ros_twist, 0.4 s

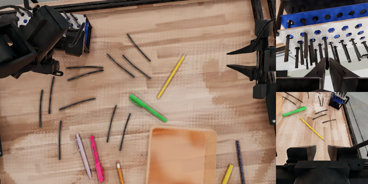R 129 -270 121, 25 74 -62, 93 0 37, 27. L 267 184 137, 64 -7 -77, 27 95 15, 5. Camera 5 -8 699, 11 -1 -99, -11 -99 0

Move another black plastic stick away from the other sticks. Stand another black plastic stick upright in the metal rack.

right_twist: {linear: {x: 0.024, y: 0.127, z: 0.002}, angular: {x: -0.65, y: -0.47, z: 1.01}}
right_gripper: {position: 0.022}
left_twist: {linear: {x: -0.022, y: -0.004, z: 0.051}, angular: {x: -0.26, y: 0.09, z: 0.10}}
left_gripper: {position: 0.018}
